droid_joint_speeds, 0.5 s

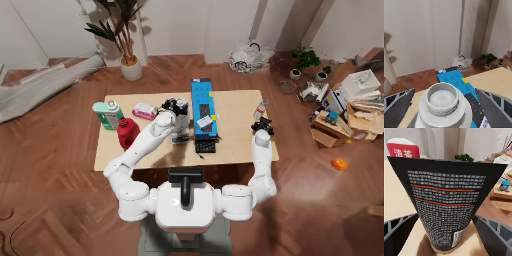R joints -66 -51 73 -55 50 17 -13, 598 -519 44, 79 -33 -52, -38 -92 0, 75. L joints 50 -59 -48 -107 -66 40 38, 593 43 308, 89 -31 -34, -33 -94 0, 77. Camera -179 -6 1351, 50 -2 -87, 0 -100 2

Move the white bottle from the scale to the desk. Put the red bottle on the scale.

[-0.30, 0.12, 0.14, -0.49, 0.13, 0.13, -0.19, 0.09, 0.15, 0.12, -0.13, -0.31, -0.14, 0.08, 0.21, 0.06]
